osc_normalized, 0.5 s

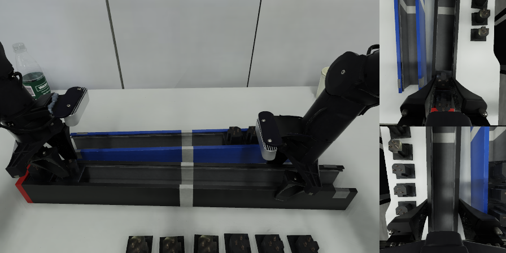R 310 -170 50, -1 29 -96, 100 -2 -2, 62. L 323 218 84, -1 -29 -96, -100 2 1, 31. Camera 8 -5 435, 76 -1 -65, -1 -100 0

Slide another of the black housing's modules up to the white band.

[0.006, 0.002, 0.012, 0.000, 0.000, -0.014, -0.01, -0.023, -0.634, 0.002, 0.000, 0.000, 0.000, 0.58]
